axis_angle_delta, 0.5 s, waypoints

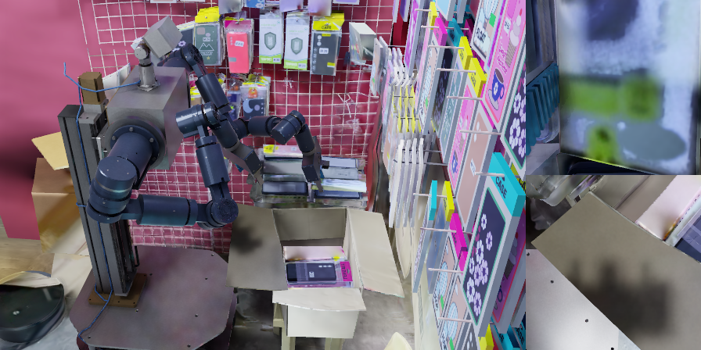R 308 -33 1004, 30 33 -89, 74 -68 0, 92. L 541 203 823, 33 14 -94, -3 -99 -16, 59. Camera 493 -1502 2016, -8 82 -56, 100 10 0

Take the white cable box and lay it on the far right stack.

right position: 0.0 0.0 0.0; gripper: 9.2
left position: 0.0 -0.1 -0.8; rotation: -0.92 -0.24 -0.30 0.7; gripper: 7.3
